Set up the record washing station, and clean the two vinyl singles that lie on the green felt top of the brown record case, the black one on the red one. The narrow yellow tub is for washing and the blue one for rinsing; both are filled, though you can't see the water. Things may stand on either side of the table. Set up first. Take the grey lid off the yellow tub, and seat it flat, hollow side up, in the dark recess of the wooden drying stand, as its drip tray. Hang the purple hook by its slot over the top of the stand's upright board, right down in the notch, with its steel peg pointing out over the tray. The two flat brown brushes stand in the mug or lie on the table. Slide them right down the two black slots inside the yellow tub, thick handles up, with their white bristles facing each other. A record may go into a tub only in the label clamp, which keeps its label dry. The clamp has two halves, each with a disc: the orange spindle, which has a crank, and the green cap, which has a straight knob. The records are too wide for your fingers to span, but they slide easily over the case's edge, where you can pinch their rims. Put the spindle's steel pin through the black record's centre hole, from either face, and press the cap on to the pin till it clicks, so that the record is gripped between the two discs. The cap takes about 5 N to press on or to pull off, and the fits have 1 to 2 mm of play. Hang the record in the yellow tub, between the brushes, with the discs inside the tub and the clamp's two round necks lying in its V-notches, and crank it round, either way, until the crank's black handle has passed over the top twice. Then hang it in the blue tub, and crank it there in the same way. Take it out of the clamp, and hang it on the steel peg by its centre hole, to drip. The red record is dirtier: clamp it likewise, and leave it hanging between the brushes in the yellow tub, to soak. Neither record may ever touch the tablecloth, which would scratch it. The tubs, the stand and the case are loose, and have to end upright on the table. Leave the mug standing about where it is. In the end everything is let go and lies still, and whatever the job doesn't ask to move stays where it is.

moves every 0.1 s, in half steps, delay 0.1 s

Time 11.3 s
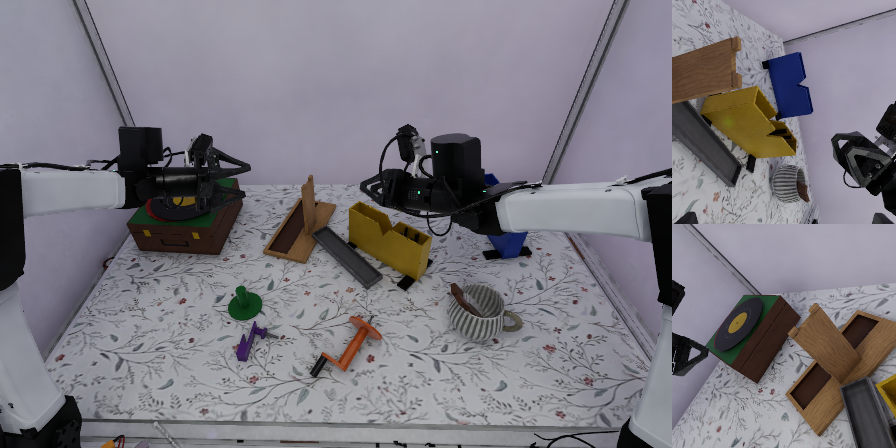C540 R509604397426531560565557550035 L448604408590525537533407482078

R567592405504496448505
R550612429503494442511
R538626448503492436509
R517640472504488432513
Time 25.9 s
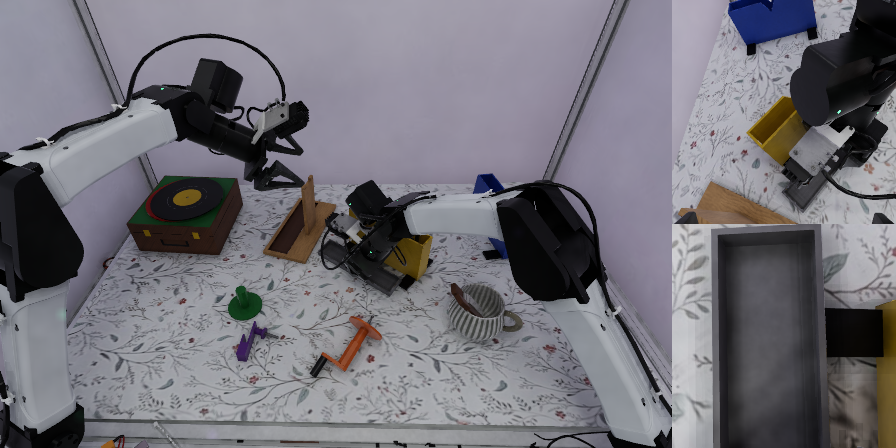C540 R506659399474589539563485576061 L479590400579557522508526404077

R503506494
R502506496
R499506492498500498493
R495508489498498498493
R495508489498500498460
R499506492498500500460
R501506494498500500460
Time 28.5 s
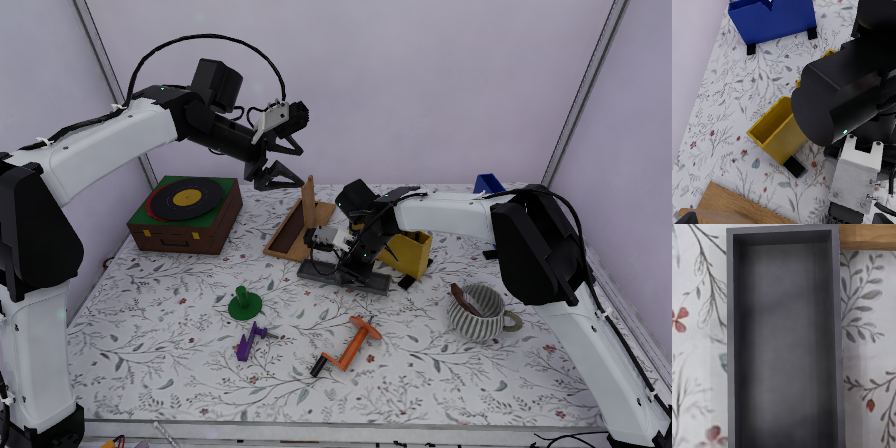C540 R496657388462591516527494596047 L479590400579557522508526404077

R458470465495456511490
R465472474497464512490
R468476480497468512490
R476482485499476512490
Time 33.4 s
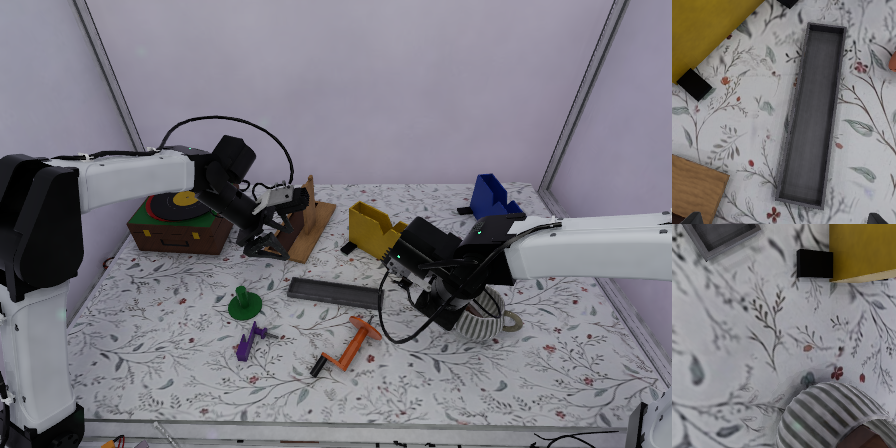C540 R540636354510586551561455565031 L470629387564577503500504400073

R539436472553572490500 L487600490494506519500
R535458480546560489500 L494570497498506514500
R526466483542550489500 L498550502501506510500
R516458498535534496500 L500536502503506508500
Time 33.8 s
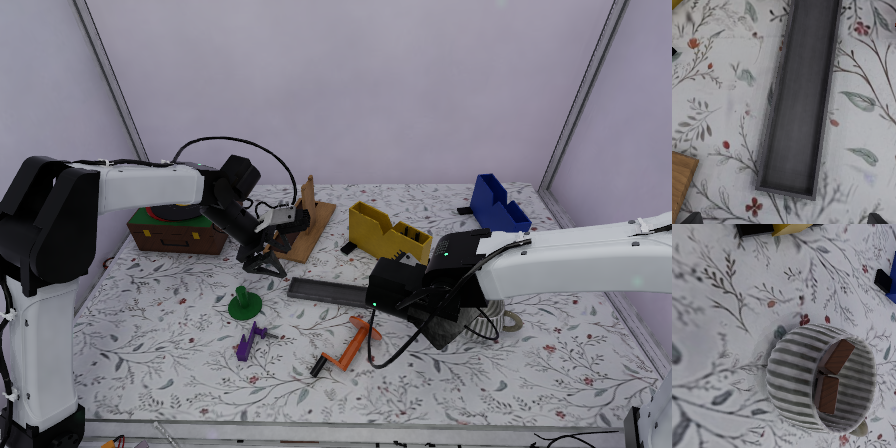C540 R543633347532575557571441538031 L468639385559580499499500400073

R509452509532522502500 L502530504503506506500
R506448515528512505500 L502532504501504506500
R500450516523508507500 L502530502501504506500
R496452516521504506500 L502528502501504506500
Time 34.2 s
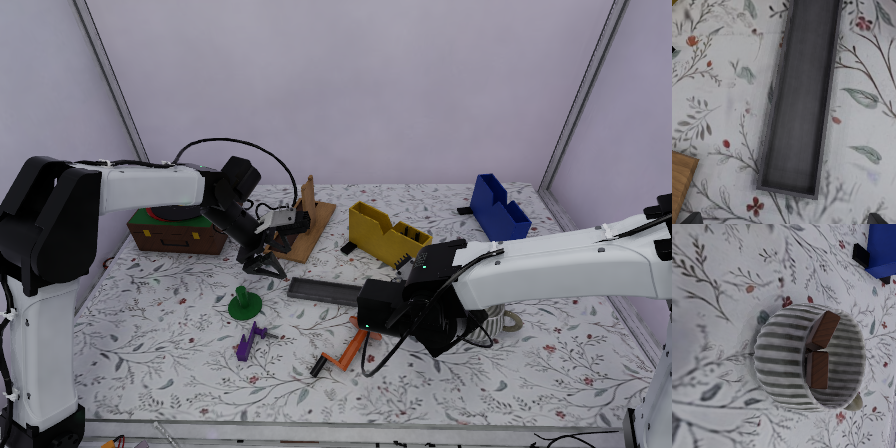C540 R545634345541571558572437527031 L468640386559581500498501400073

R496454518522502504500 L500520502
R494458515520502504500 L500508502
R499466512514500504500
R501476508510500503500 L500496502
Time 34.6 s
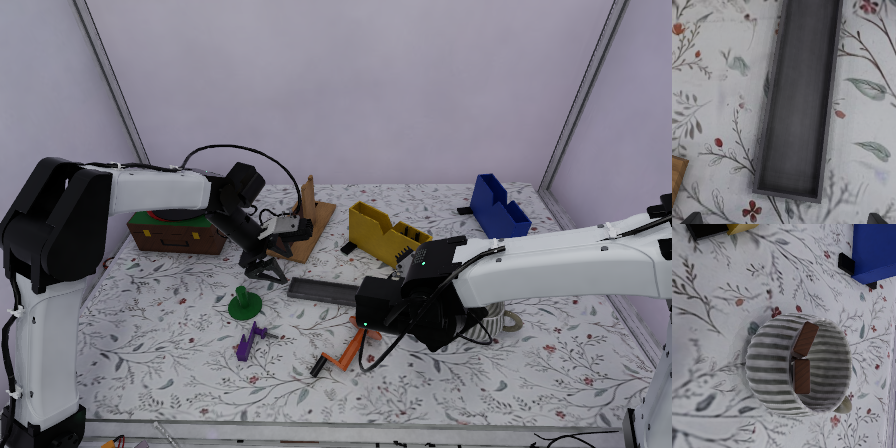C540 R544630347541568561574436522031 L469644386557582499496501400073

R502486504
R502492502
hold
R498504498
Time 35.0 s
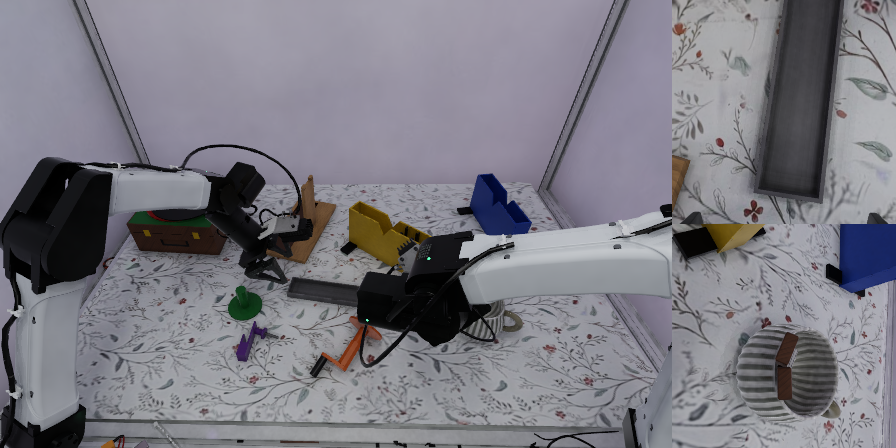C540 R544627348540566564574436519031 L468644386557582499496501400073

R498504498
R498504498
R500504498
R498504498
R500504498
R500504498
R500504498
R498504498
R507518511 L525514497500510500500
R513532526500498502500 L547532493500520498500
R517538530 L559540493502526498500
R522536535 L564552489500524498500
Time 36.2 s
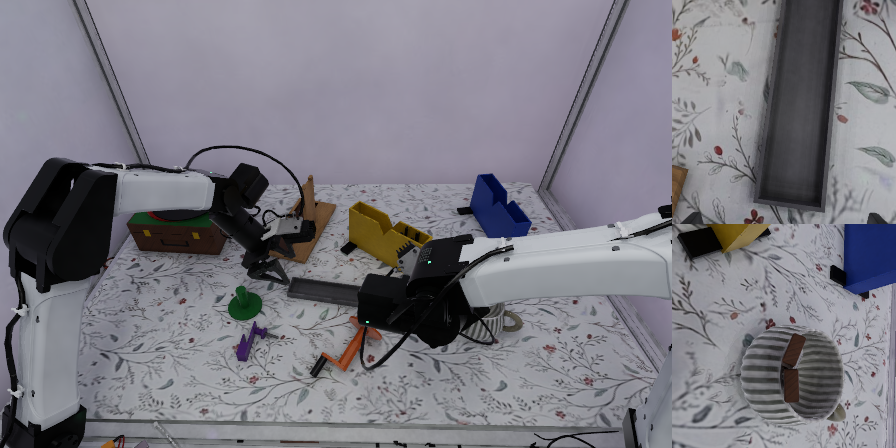C540 R545631348539566564574436521031 L472647385556583496491501400073

R518528538 L555546490500518498500
R514522532 L544530499502512496500
R513520530 L540522505505508494500
R513520528 L534518506505506494500
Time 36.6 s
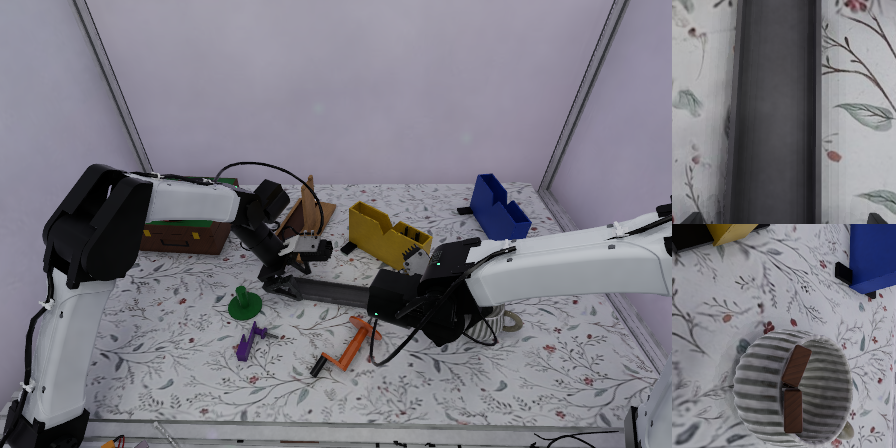C540 R548634352539567564574436521031 L478654382554584490484498401073

R513518526 L532518506505504494500
R515516524 L528518503503504494500
R512508519 L524512505
R512508517 L518508504
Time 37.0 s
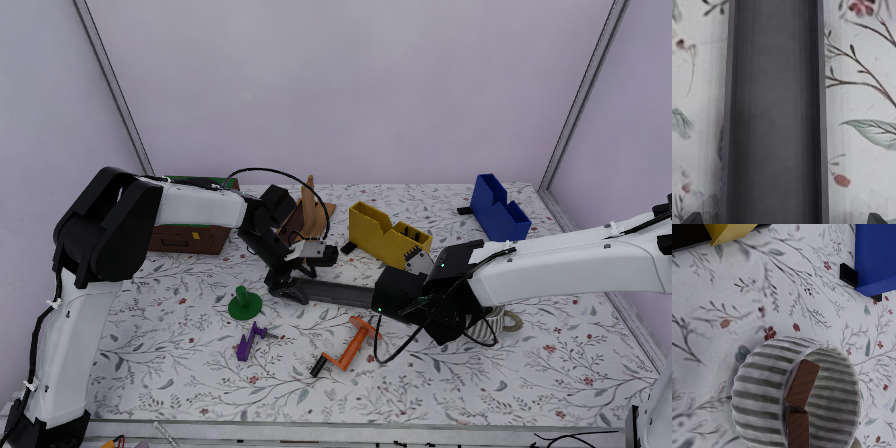C540 R549637354539567564574436522031 L480657382554583490482500402073

R514508518502502500500 L513502506
R518512518 L514500504
R520512518500504498500 L514502504
R518510516 L512502503
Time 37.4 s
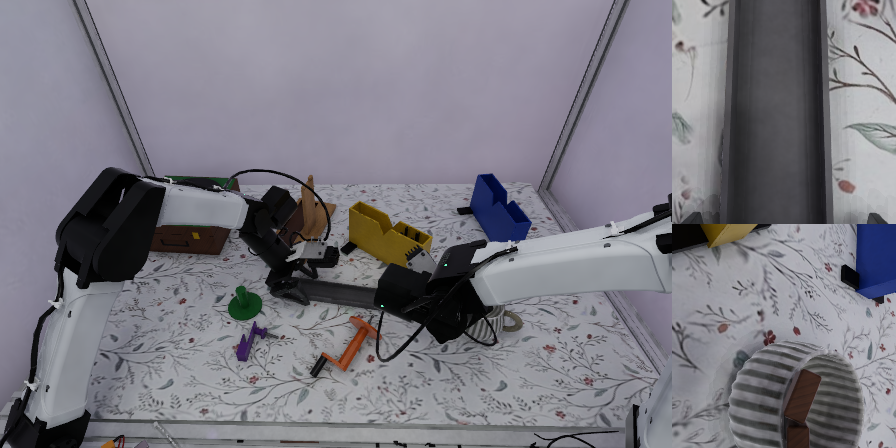C540 R550638356538567564574437522031 L481657382555583490482500402073

R515508512 L512500503
R511508509 L510498501
R511506507 L508496501
R511504507 L504496498
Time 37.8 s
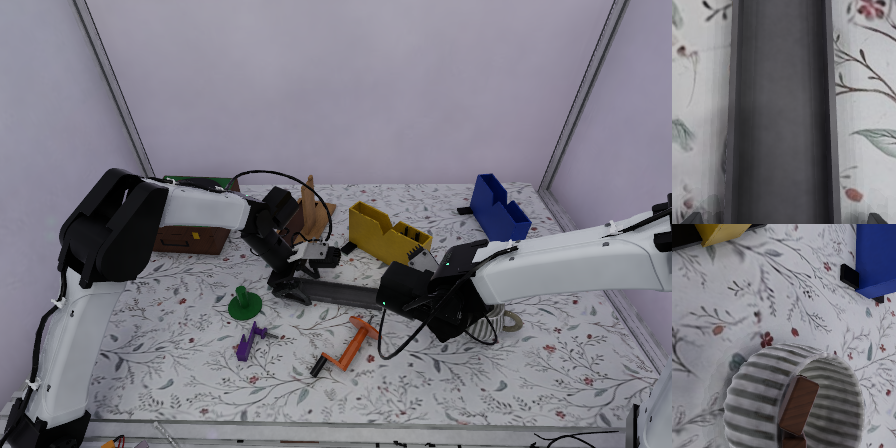C540 R550639356539567564574437521031 L482658383555583490482501402073

R511504507
R509504507
R506502505
hold
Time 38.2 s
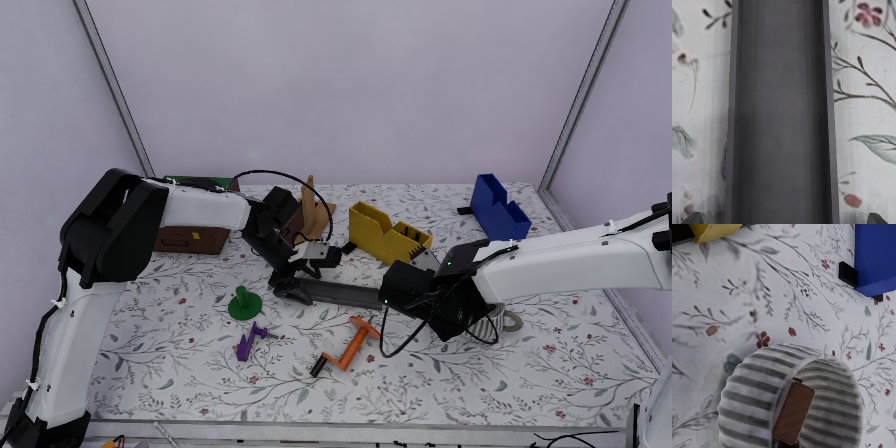C540 R551639357540567563574436521031 L482658383556582490481501402073

hold
hold
hold
R500498500502500500469 L500500500500498502460
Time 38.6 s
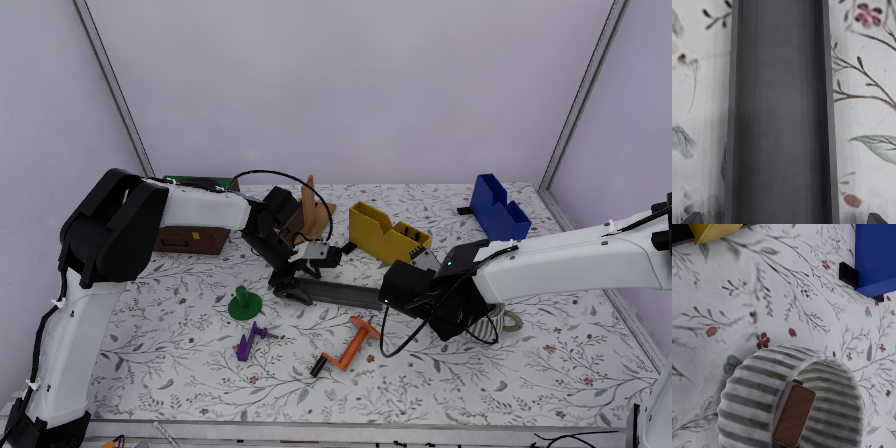C540 R551640357539567563574436521031 L482658383556582490481501402073

R500498500502500500469 L500500500500498502460
R500498500502500500483 L500500500500498502460
R500500500500500500491 L498500500502500500460
R500500500500500500491 L498500502502500500460
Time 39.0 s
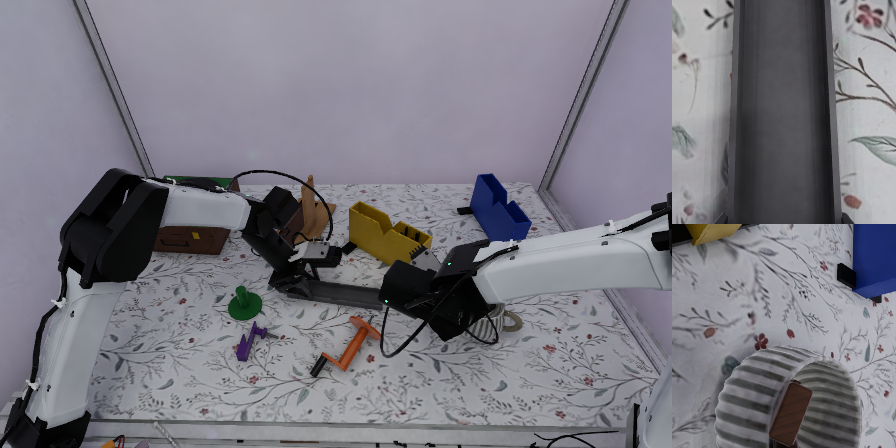C540 R552639357540566564574436520009 L482658383556582490482500402047

R500500500500500500491 L498500502502500500460
hold
hold
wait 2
R496482496503500506491 L500478502504500498490
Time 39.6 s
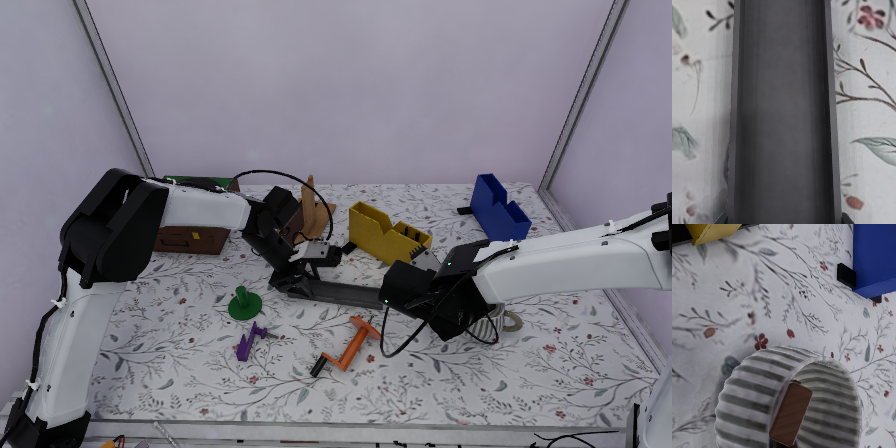C540 R552639357540566564574436520009 L483657383556582490482501402047

R495464493507500513491 L501458506508500497490
R495440491514500522491 L498438516513492493490
R499424492515502526491 L493418527517482492490
R501414488519502530491 L477406528515464492490
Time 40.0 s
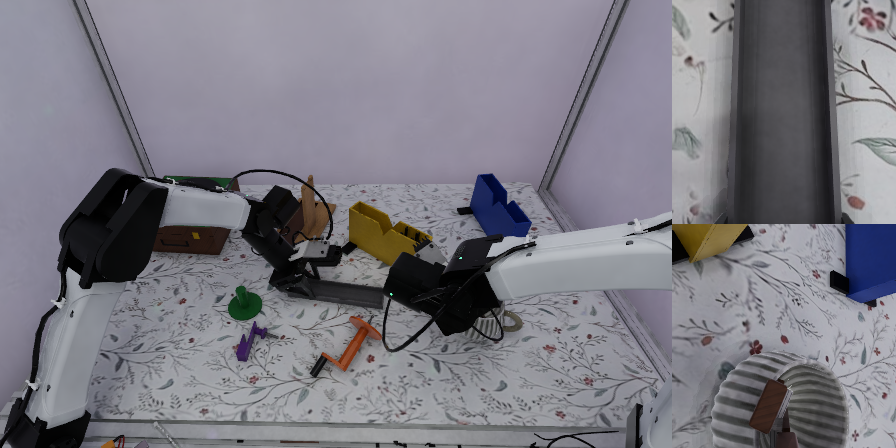C540 R552634358536566566578440518009 L483656383557582492483502401047

R503410488518502532491 L461408526513450491490
R510408487518500532491 L437422519505434494490
R516406486516500532491 L421436519500422496490
R511408491509496525491 L409446522498412498490
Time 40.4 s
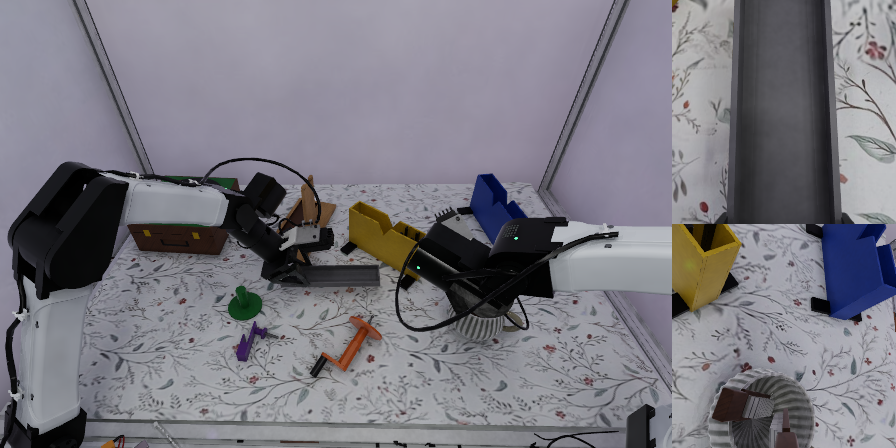C540 R553619357524564573588454511009 L478646383559581506503506400047

R504410498500494518491 L407448522498408498490
R476402515485484510491 L407446522498406496490
R448392528471474509491 L407444522500406496490
R425412558457460509491 L407446522500406496490
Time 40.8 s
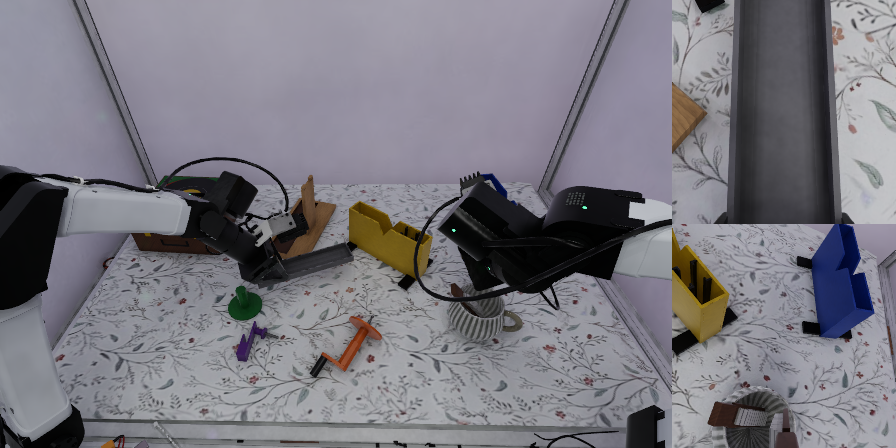C540 R554602358515563576593464511009 L465640383551582525541502409047

R407448576445446506491 L405448519500406496490
R403486592443432508491 L409452522500410496490
R396500597444422512491 L411456522500416496490
R406496602459418522491 L425468526500428498490
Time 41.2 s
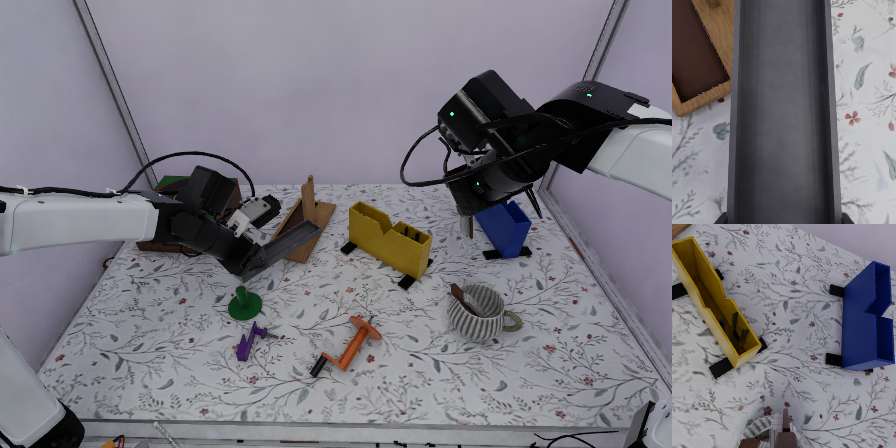C540 R545588373501576566591473531009 L454633384539582543573501432047

R413482611474418531491 L435482525500438500490
R431498597486426533491 L452498533498450502490
R440514584492434531491 L467504545498458502490
R450544553495444526491 L488514573500468502490
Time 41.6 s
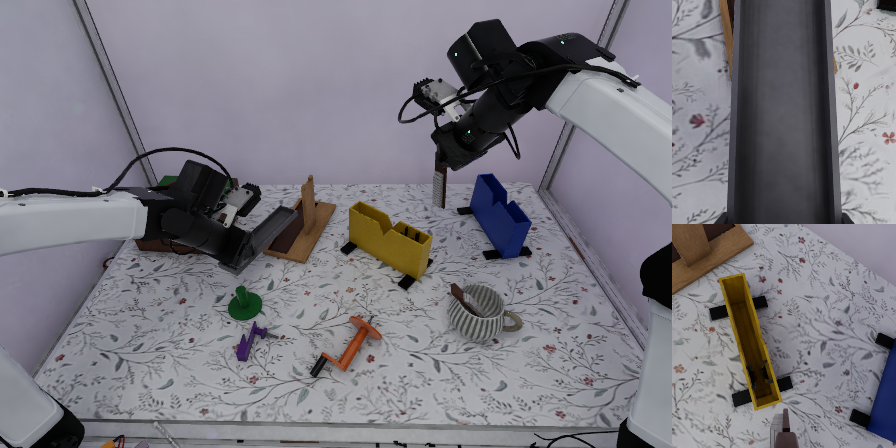C540 R539587393478581554582486556009 L447631386528582550588498453047

R451552539497454524491 L505526599502474502490
R452546531503464523491 L517532615504480502490
R455536527506470521491 L523532619508484503490
R461530524508478521491 L526522622512486501490
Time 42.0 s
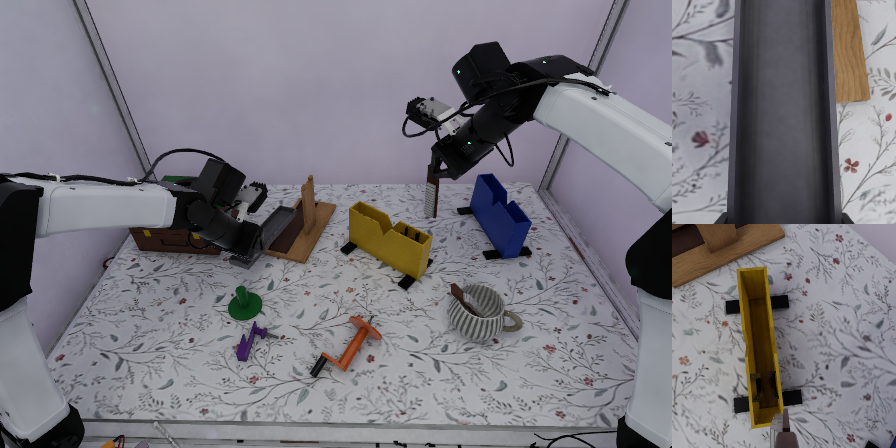C540 R538597398467583544572492569009 L450638397523585548592498461047

R468530518506482519491 L528514624514486500490
R471518511504486517491 L525510618514486500490
R471490509506486517491 L520510609512486499490
R469468511510488519491 L511508594512488499490
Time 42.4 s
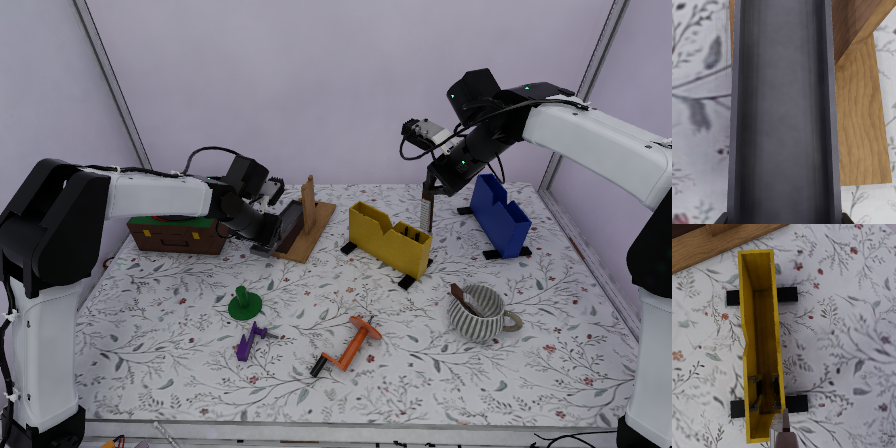C540 R538606399465584541569494572010 L456644411521584550593498463047

R471466509510488519491 L507508581510488501490
R473468507508490517491 L499504564508490503490
R473470505506490517491 L496500556508490503490
R478474501506492515491 L497508542506492503490
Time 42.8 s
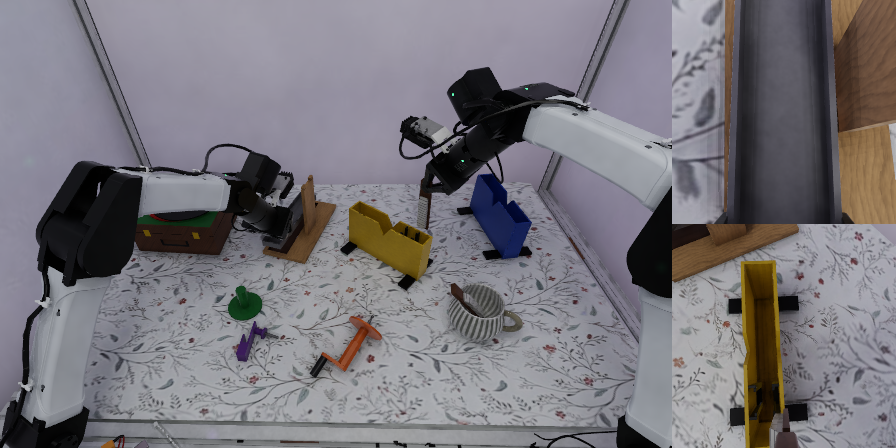C540 R537605400462582542568494573010 L460646421522582552594498465047

R482476500505494513491 L502516536504492502490
R488480501503496508491 L505524527504492504490
R494486497 L508530521504492504490
R498492498 L500518516504492504490
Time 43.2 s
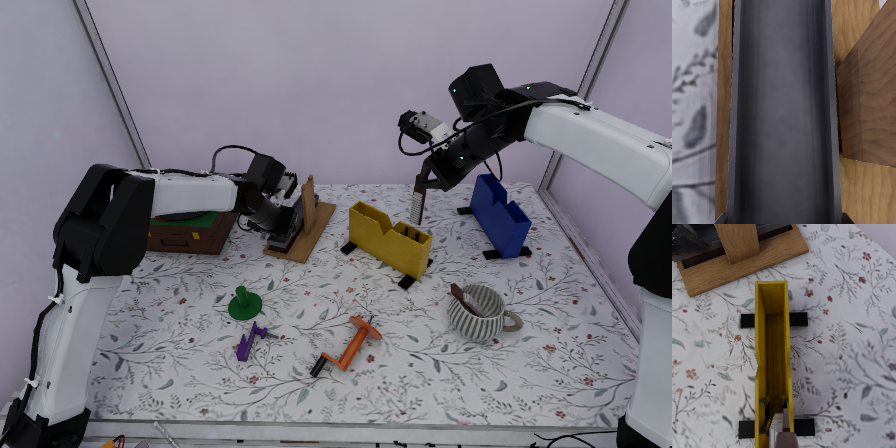C540 R534603400456579542566497575010 L461650424521583552594498466047

R500496500 L500504518508494503490
R502496500 L502492520510494501490
L499488522510494501490
L498488522510494501490
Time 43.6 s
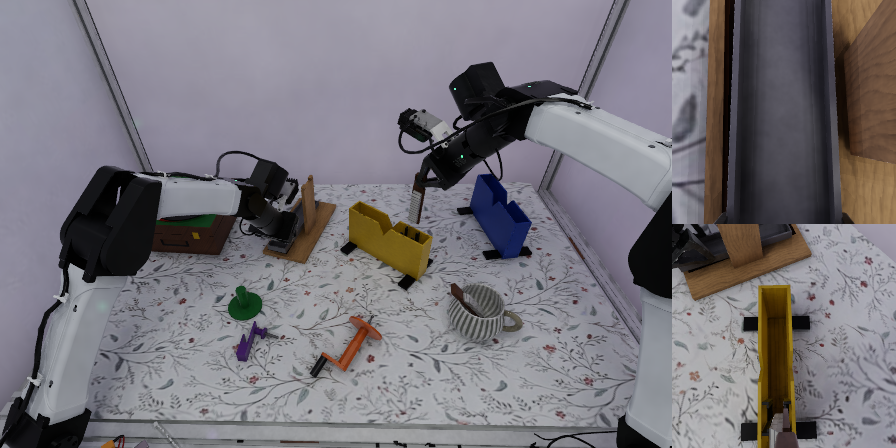C540 R534602400455579542566497575010 L462653423520584551594498466047

R504504498 L498488522510494501490
R504504498 L500490520508496501490
R504504498 L500490516506496501490
R504504498 L503494510
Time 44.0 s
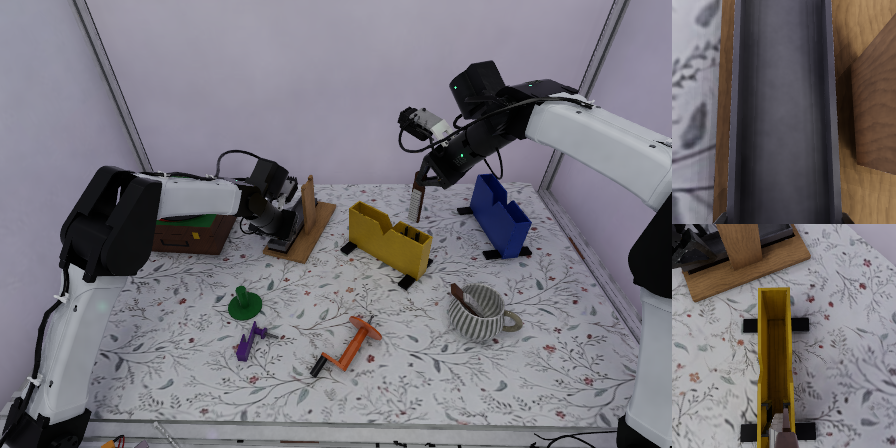C540 R534602400455578543566497575010 L461652425518583553595499468047

R502504498 L502498504
R502504500
hold
hold
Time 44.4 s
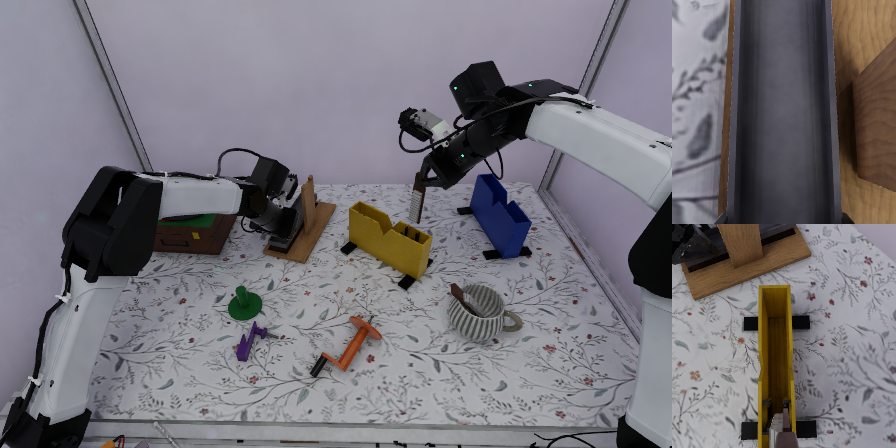C540 R534602400455579542566497575010 L461651426518582555595500469047

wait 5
R502508502 L496506500
R502516504502500500491 L492510501
R502522504 L492514501
R502526504502498502491 L492518501
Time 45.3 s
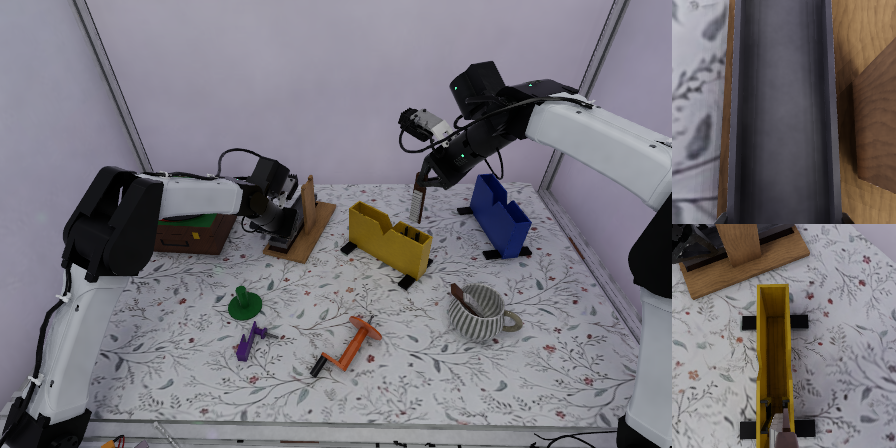C540 R534603400456579542566497575010 L461651426518582555595500469047

R501520506 L492518501
R499508506 L492516499
R496502504504498502491 L490514499
R494502501 L492512497
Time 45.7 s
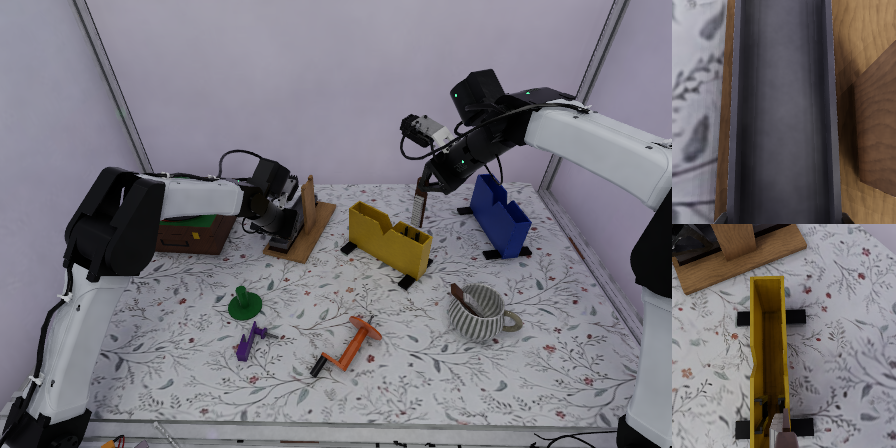C540 R535605401456579542567497574009 L462652427518582555595500469047

R494502499 L490514497
R494502497 L490514497
R494504497 L491514495
R494502497 L493518493
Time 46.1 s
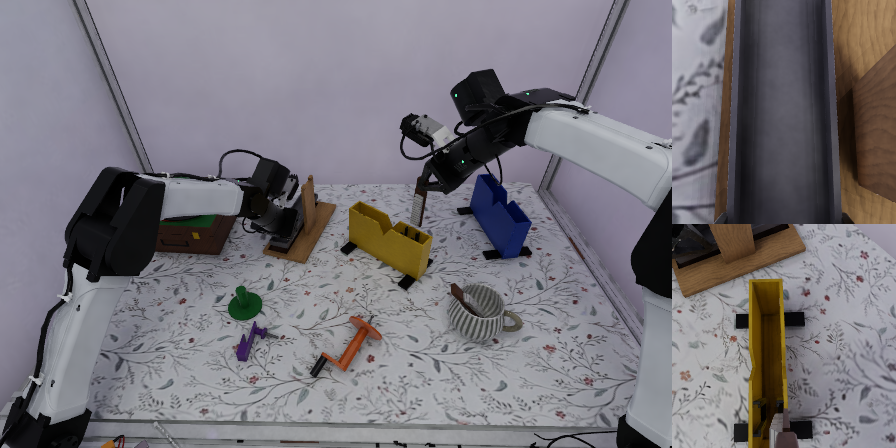C540 R535605401456579543567497574009 L462652427518581556595500469047

R496500500 L493522493
R496498500 L494520495
L494518497
R496500498 L494518497
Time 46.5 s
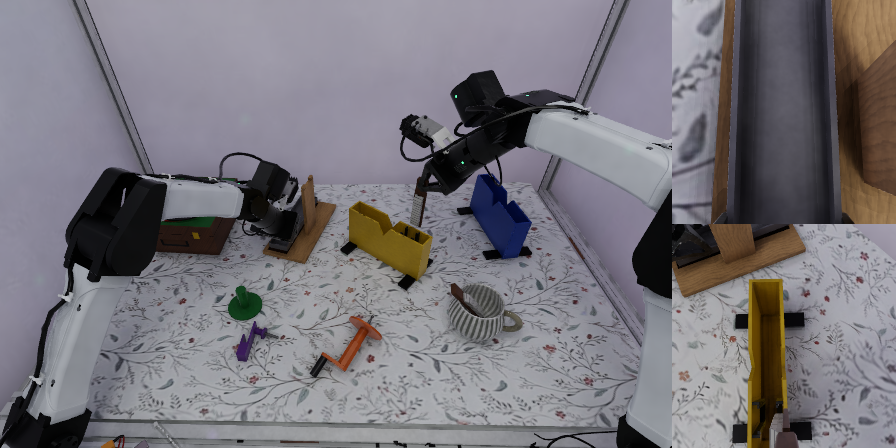C540 R535606401456579543566496575009 L461654426518581555595500469047

L494518497
L496516498
L494512497
L494510497
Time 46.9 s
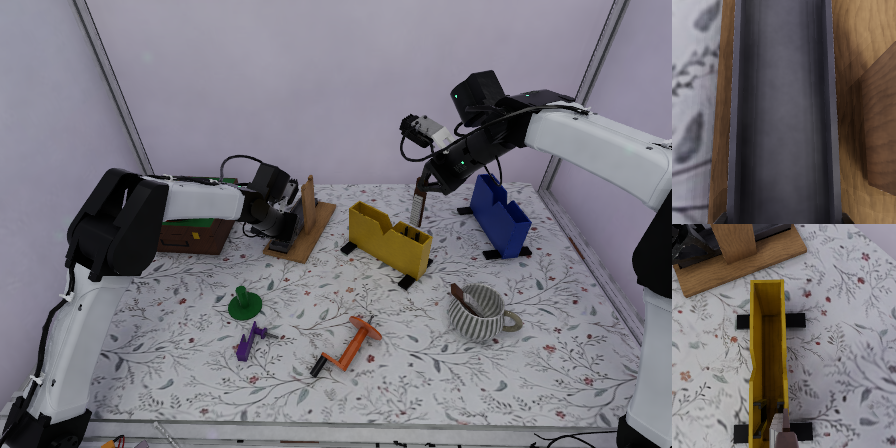C540 R535606401455578543566496575009 L461655427518581555595500469047

L494510495
L496510496
L496510496
L496508496
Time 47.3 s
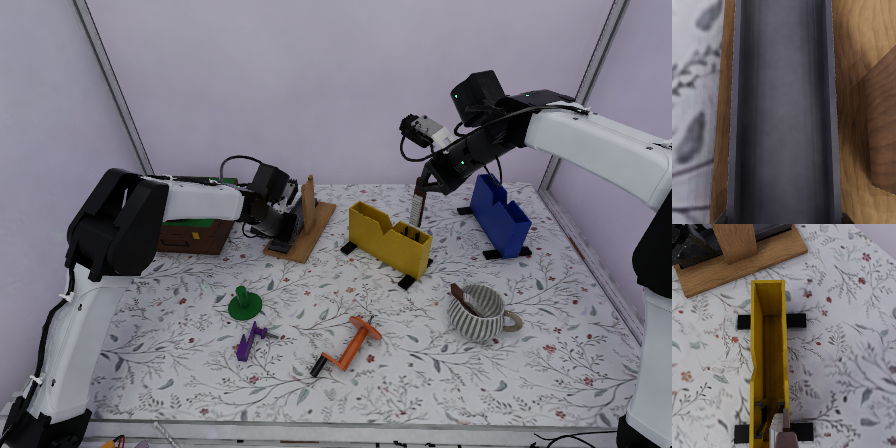C540 R535605401455578543566497575009 L461655427518581556595500469047

L498506496
L498506496
L498506496
L498506496
L498506496
L498506496
L498506496
L498506496
L498506496
L498506496
R496504498 L498506496
R492510497498498500491 L499506494496502502490
R492512497 L499506494
R494510499 L499506494
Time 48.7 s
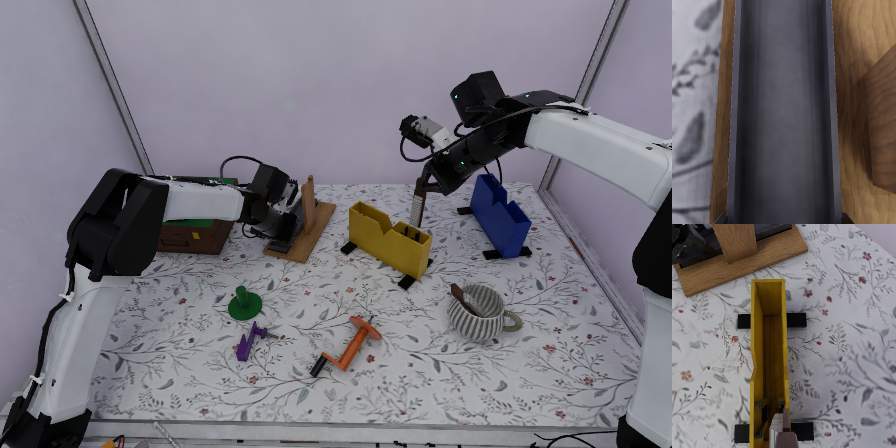C540 R535606401455579543566497575009 L461655427518581556595500469047

R494510499 L499506494
R494508499 L499506494
R494506499 L499506494
R494506499 L499506494
R494506499 L499506494
R494506499 L499506494
R494506499 L499506494
R496508500 L499506494
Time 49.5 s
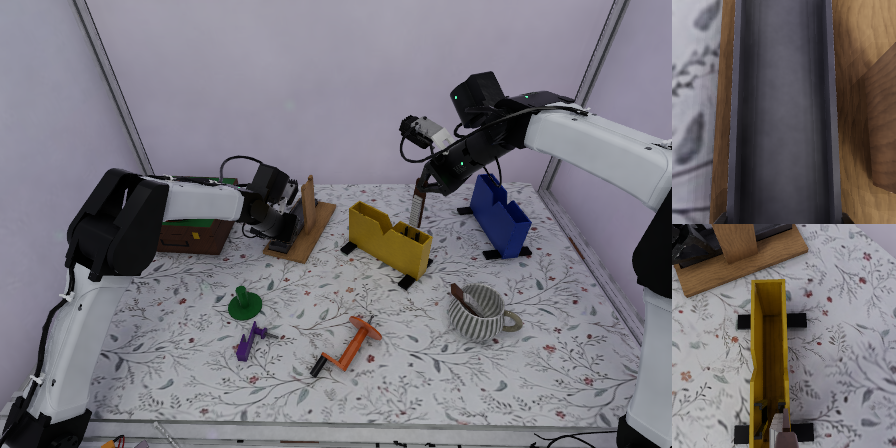C540 R534606401455578543566497575009 L461655427518581556595500469047

R496508500 L499506494
R498508500 L499504494
R498506500 L499506494
R498506500 L499506494
R500506500 L499504494
R500506502 L499504494
R500506502 L499506494
R500504502 L499506494
R500504502 L499506494
L499506494
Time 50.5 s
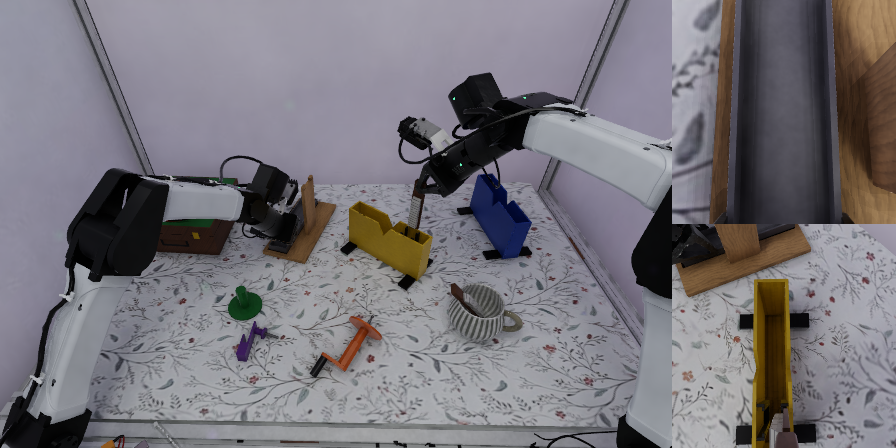C540 R534607401455579542566497575009 L461655427518581556595500468047

L499506494
L499504494
L499504494
L499504494
R504500502 L497504492
R506504505498502500491 L497504492494500501490
R506508505 L497502490492500501490
R505514507 L495502487492500503490
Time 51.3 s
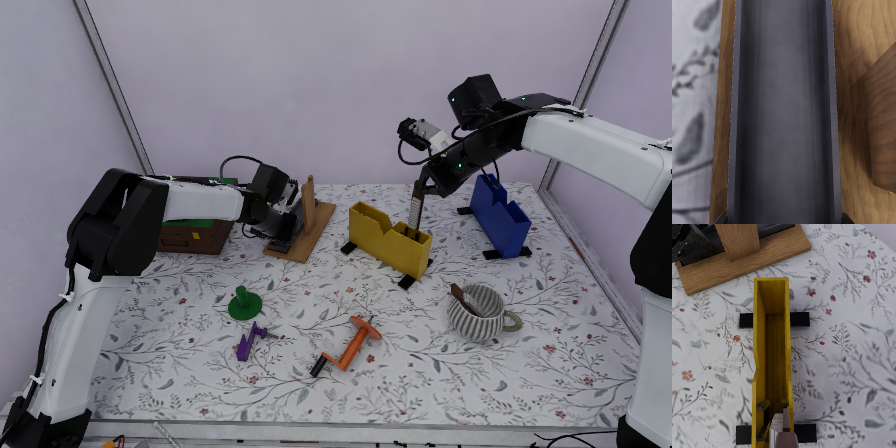C540 R534607401455579542566497575009 L461655427518581555595500468047

R505514507496500498491 L495502487492500503490
R505514507 L495504489492500503490
R505516507 L497504490492500501490
R505512507496502500491 L497502490494500501490
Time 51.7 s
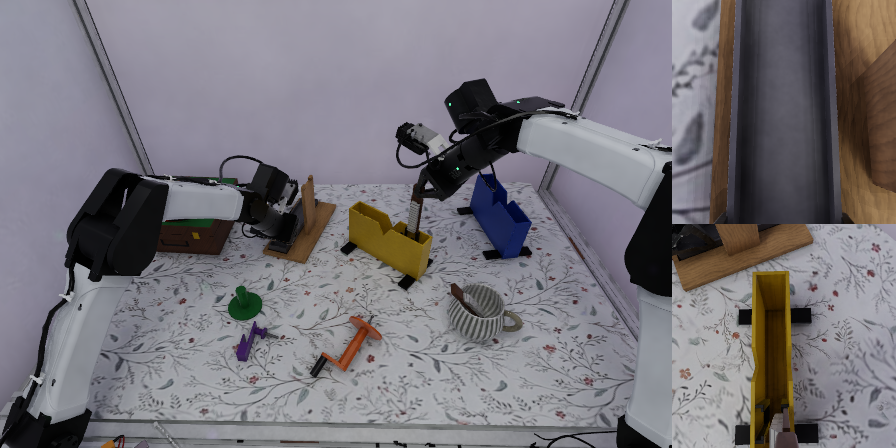C540 R534610401456580540566498575009 L461655427519581555595500468047

R506504505 L497504490494498501490
R506502505 L497504492494498501490
R506498505 L497504492494498503490
R506496503 L499504494
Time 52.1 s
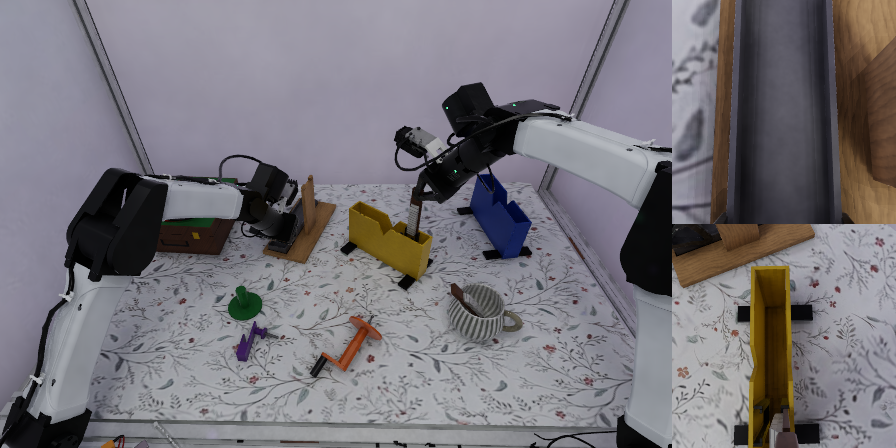C540 R534612402456581539566499575009 L461655426518583553595500468047

R508494503
R508494503
R506494503
R506494503
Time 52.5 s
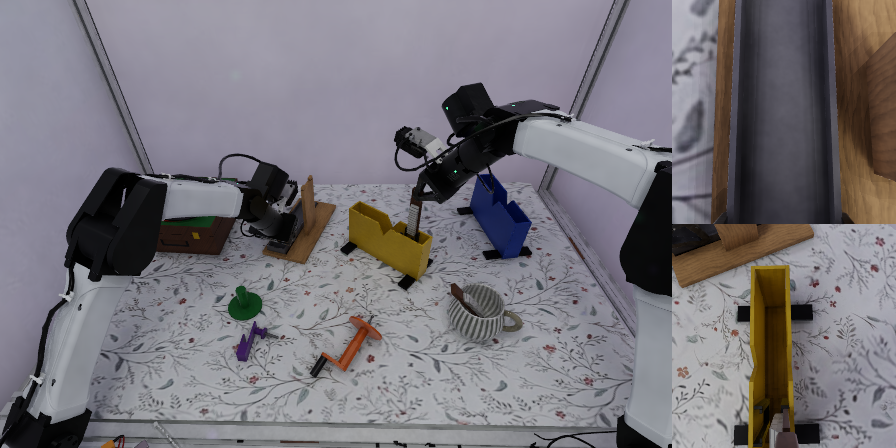C540 R533612402456581539566499576009 L460655425518584552595500468047

R502496500
L500502504
hold
hold
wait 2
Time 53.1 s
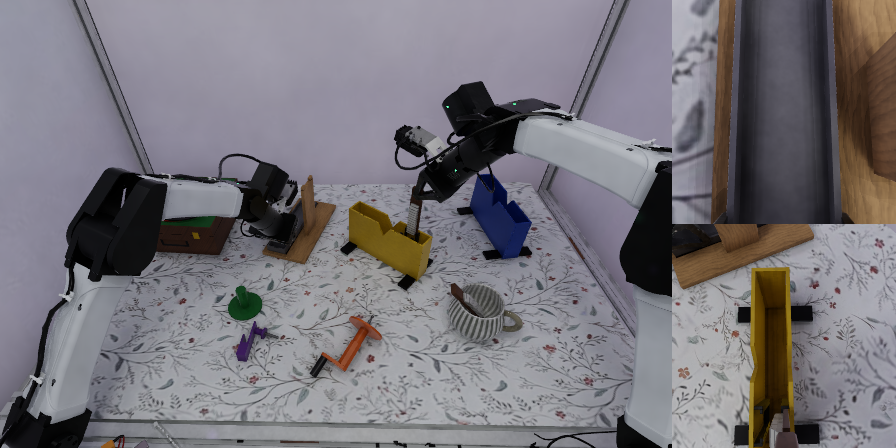C540 R533611402456581540566499576009 L460655425518584552595500468047

R498512500502500500509 L504502500502500500509
R494524501 L508500501
R496540502 L508500501
R496550502 L508498503504500498500
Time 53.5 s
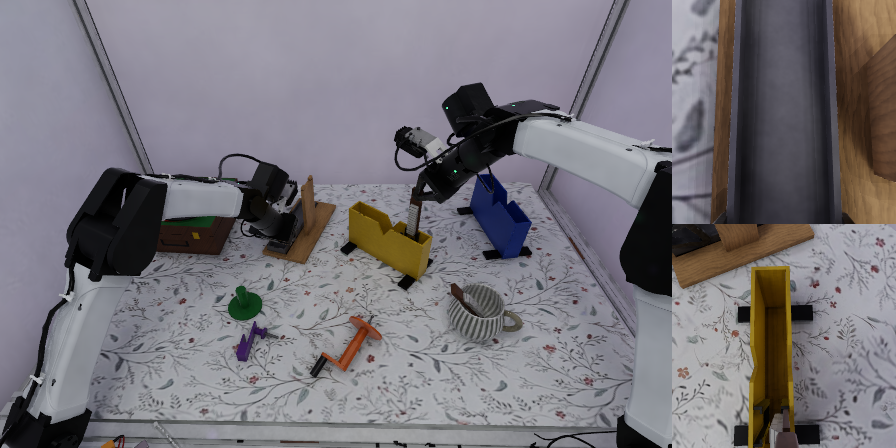C540 R533612402456581539565499576010 L460655425517584552595500468047

R500554502 L508498503
R498550502 L508498503
R498544502 L508500503
R500538502504500498500 L508500503
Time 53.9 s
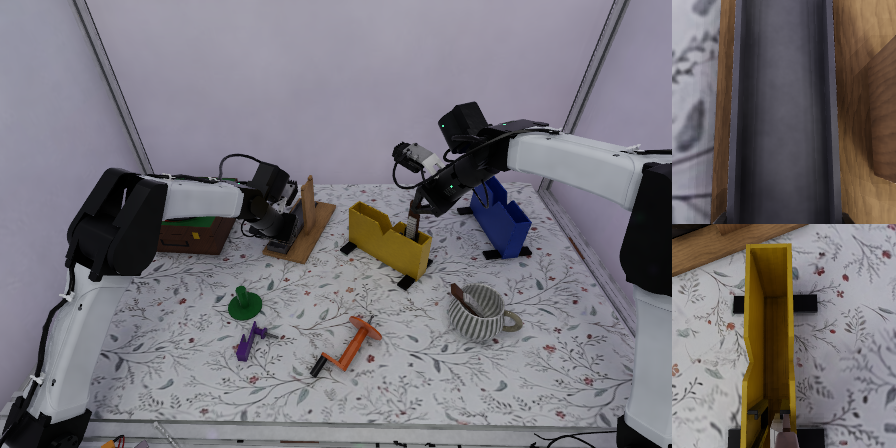C540 R533621402456581538565499576010 L460655425517584552595500469047

R500530502 L508502503
R500526502 L508502503
R502528500 L506502503
R502528500 L506502503
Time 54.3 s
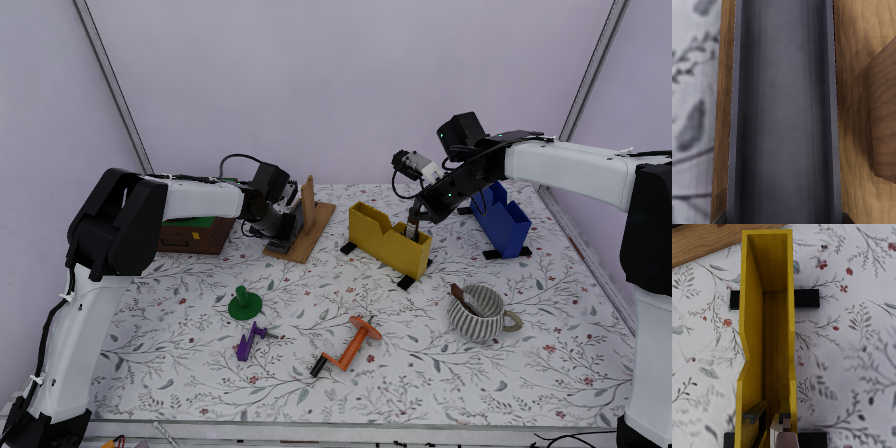C540 R533624401456581539565499576010 L460655425517584552595500469047

R504528498502500498500 L506504503
R504528498 L506504503
R504524498 L506504503
R502522496 L504504502
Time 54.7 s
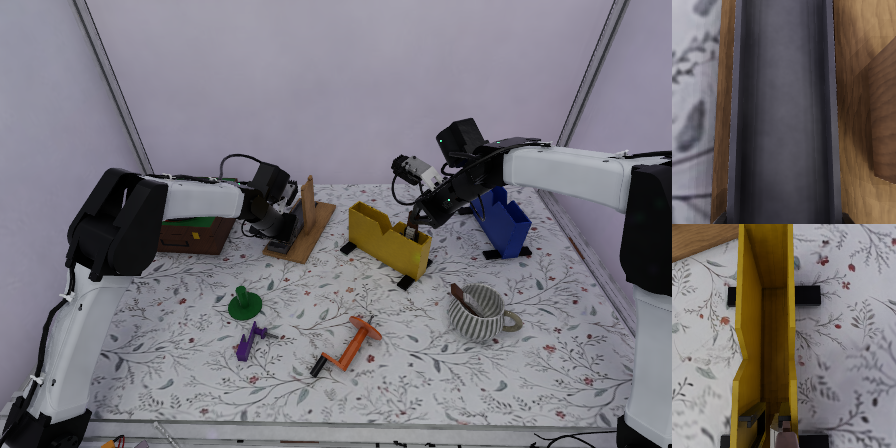C540 R533627401456581539565499576010 L461655425517583553595500469047

R500518496 L504504502
R502516496 L502504500
R502514496 L502504498
R502514498 L500504498
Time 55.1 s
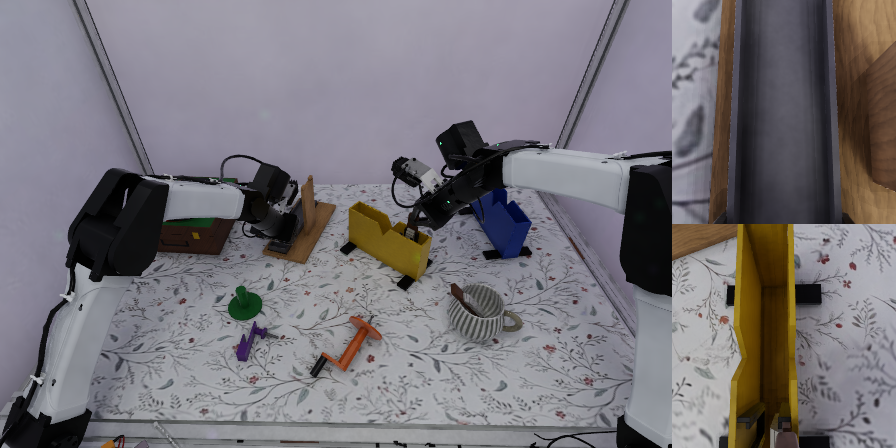C540 R533628401456581539565499576010 L461655426517583554595500469047

R502510498 L500504498
R502504498 L500504498
R504502498 L500504498
R504500498 L500504498
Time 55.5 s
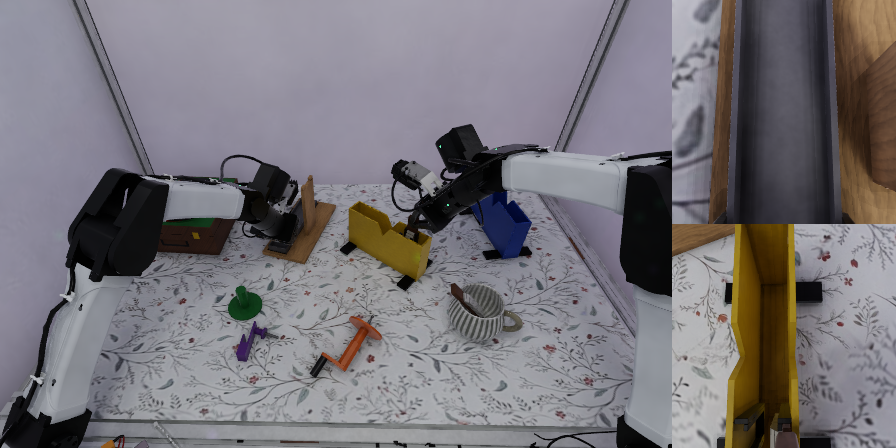C540 R533629401456581539565499576010 L461655426517582554595500469047

R504500498 L502504498
R504500498 L500504498
R504500498 L500504498
R504500498 L500504498
L500504498
L500504498
R504500498 L500504498
L500504498
R504500498498500498516 L500504498500502500519
R502500498498500498516 L500504498500502500519
R500498498498500498512 L498504498498502502514
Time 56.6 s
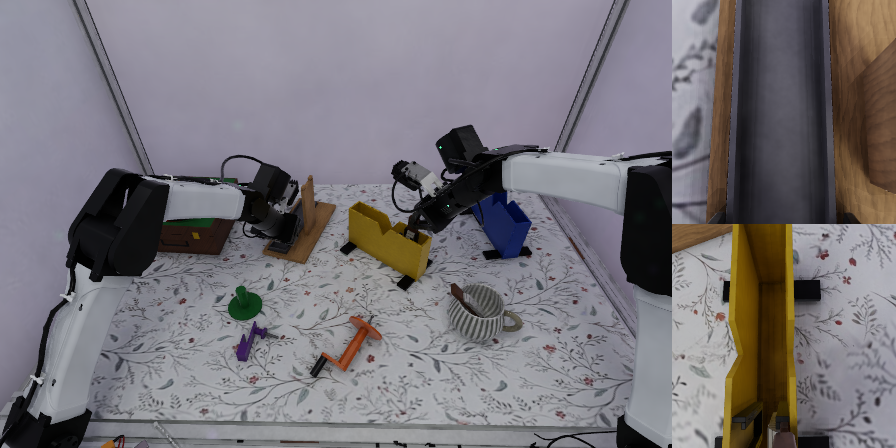C540 R534630401457581539566498575019 L462655426518582555595500469058

R498496502 L492504497
R498494504 L494504497
R495492506 L494504497
R495492507 L494504497
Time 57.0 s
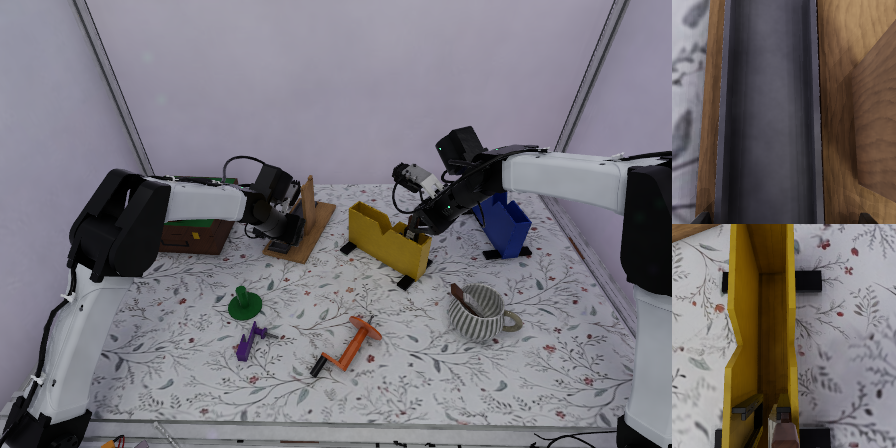C540 R535631400458583538566498575025 L463655426518582555595500469065

R495492507 L494504497
R497468506507500505500 L488486481
R498448504511500507500 L482468464494502503500
R500430500515500508500 L478444445491504507500
R500408500519500510500 L474418431491508509500
